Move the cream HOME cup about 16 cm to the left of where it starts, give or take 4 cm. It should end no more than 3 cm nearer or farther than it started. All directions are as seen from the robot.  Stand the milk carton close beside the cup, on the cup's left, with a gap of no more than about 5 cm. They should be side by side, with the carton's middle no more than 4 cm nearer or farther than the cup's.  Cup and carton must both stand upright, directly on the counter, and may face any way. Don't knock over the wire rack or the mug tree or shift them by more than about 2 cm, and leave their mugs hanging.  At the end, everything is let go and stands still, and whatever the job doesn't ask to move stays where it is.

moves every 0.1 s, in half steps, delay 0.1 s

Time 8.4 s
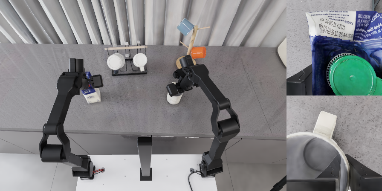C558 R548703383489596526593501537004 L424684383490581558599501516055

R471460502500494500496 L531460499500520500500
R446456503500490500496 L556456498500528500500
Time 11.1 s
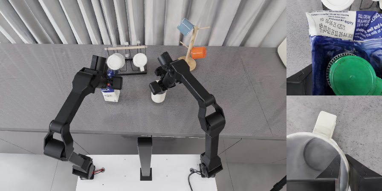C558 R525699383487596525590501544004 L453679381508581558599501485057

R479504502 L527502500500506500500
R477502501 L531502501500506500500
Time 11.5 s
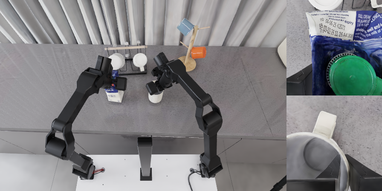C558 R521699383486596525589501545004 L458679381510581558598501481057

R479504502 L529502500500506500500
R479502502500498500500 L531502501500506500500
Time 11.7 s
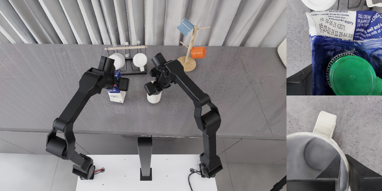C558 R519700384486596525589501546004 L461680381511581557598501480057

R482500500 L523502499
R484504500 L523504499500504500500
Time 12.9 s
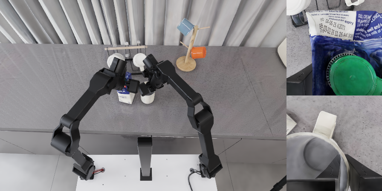C558 R510701384486596525588501548004 L474682380516581556596501471057

R492502500 L510500500
R492502500 L508500500500502500500
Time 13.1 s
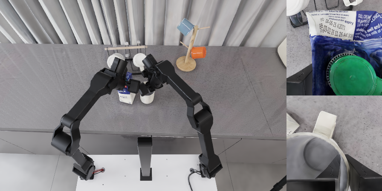C558 R509701384485596525588501548004 L475682380517581556595501470057

R496500501 L506500499
R498502500 L502506500
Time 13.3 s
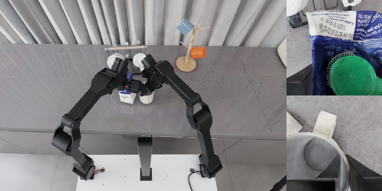C558 R508701384485596525588501548004 L475682380517581556595501470057

R498506500 L500508502
R498510500 L502510500
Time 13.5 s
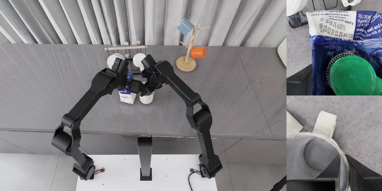C558 R508702384486596524588501548004 L475682380517581556595501470057

R498508500 L502508500
R500508500 L502508500
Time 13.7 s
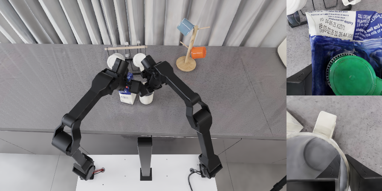C558 R508703384486596524588501548004 L476683380517581556595501470057

R498508500 L504508501
R498508500 L500508500
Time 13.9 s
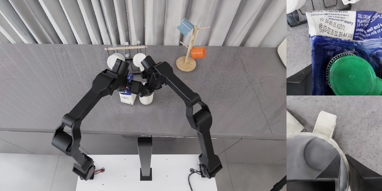C558 R508704384486596524588501548004 L476684380517581556595501470057

R498508500 L502508500
R498506500 L502508500
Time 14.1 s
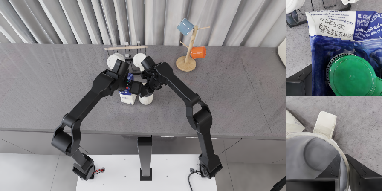C558 R508704384485596525588501548004 L476684380517581556595501470057

R498504500 L500506498
R500504500 L500504500
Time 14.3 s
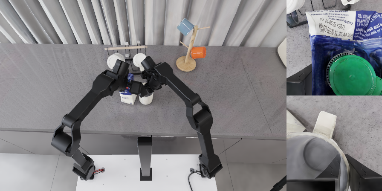C558 R508704384485596525588501548004 L476684380517581557595501470057

R500504498 L500506500
R500506498 L500504500
R500506498 L500506500
L500504500
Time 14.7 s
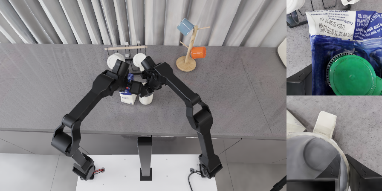C558 R508704384485596525588501548004 L476684380517581557595501470057

L500504500
R500504500 L500504500
L500504500
hold
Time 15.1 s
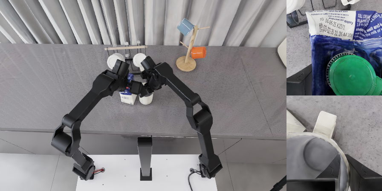C558 R508704384485596525588501548004 L476684380517581557595501470057

L500504500
R500502500500500498520 L500504500500500500529
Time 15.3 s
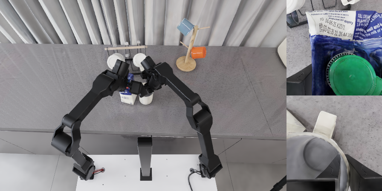C558 R508704384485596525588501548004 L476684380517581557595501470057

R500500500500500498520 L500502500500500500529
R500498500500500500510 L500500500500500500517
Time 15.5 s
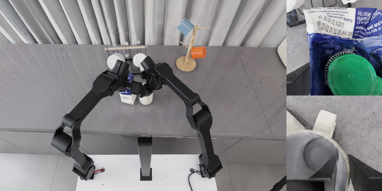C558 R508705384486596525588500548020 L476685380516581556595502470077

R500492500 L502490498
R502454490505498503500 L495456474505502497500
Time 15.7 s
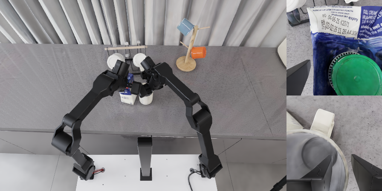C558 R508705384487596525588500548024 L475685380516581556596502471085

R508414483511498506500 L488420452511500496500
R534398485515500507500 L485398439515500495500
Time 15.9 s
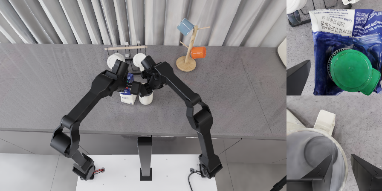C558 R508700383485595527588500548024 L475680377518580557595501470085

R561406491513500507500 L482398443515500495500
R578424499513500507500 L470414459515500497500
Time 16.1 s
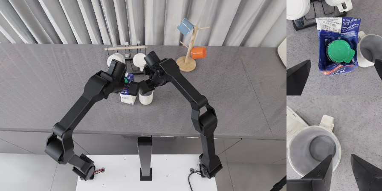C558 R512689382482593532588501548024 L474670371519577561595501469085

R581432504513500507500 L463428473515500495500
R549462502507500504500 L476462489511498498500
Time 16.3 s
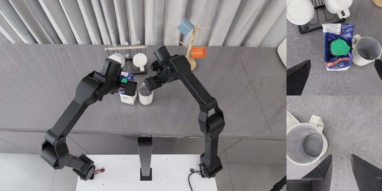C558 R520682382480591535588501548024 L471662367521573565595501469085

R516486501 L491486496
hold
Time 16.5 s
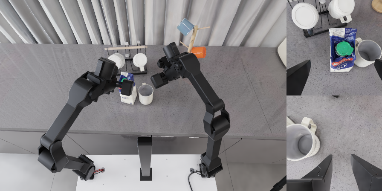C558 R525678383479590538588501548024 L469658367521571567595501469085

L498498502
hold
